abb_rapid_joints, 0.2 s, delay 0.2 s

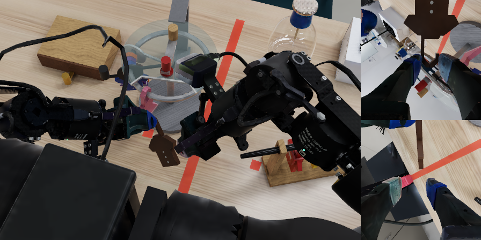R joints 46 37 -62 104 78 1 -77, 207 -8 198, -16 46 -87, 80 -45 -39, 27. L joints -22 -65 69 117 67 -13 -1, 233 69 173, 49 -62 -61, -3 69 -73, 21. Camera -49 -77 800, 43 14 -89, 31 -95 0
T_ROB_R: MoveAbsJ [45.5,37.3,-62.3,104.5,77.7,1.0,-76.8], vmax, fine, tool0;
T_ROB_R: g_MoveTo 26.8;
T_ROB_L: MoveAbsJ [-22.1,-65.0,69.0,116.5,67.5,-12.7,-1.3], vmax, fine, tool0;
T_ROB_L: g_MoveTo 21.3;

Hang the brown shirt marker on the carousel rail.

T_ROB_R: MoveAbsJ [45.7,37.3,-62.4,104.5,77.8,1.0,-76.7], vmax, fine, tool0;
T_ROB_R: g_MoveTo 26.0;
T_ROB_L: MoveAbsJ [-24.8,-65.1,68.9,118.2,70.5,-13.3,-4.5], vmax, fine, tool0;
T_ROB_L: g_MoveTo 0.0;
